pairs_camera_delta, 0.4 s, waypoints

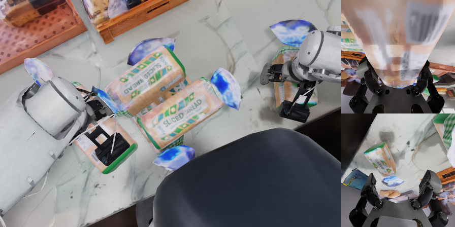R 320 -90 843, -2 16 99, -97 -25 2, 119. L -203 26 730, -1 14 99, -73 68 -10, 109. Camera 1072, 0 -17 -99

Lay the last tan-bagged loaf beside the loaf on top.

R: position x=+125 y=-2 z=+106 rotation rx=-0.1 ry=-1.4 rz=-16.1 grip=+1 | L: position x=+121 y=-68 z=-1 rotation rx=+0.8 ry=+1.4 rz=+8.6 grip=-29
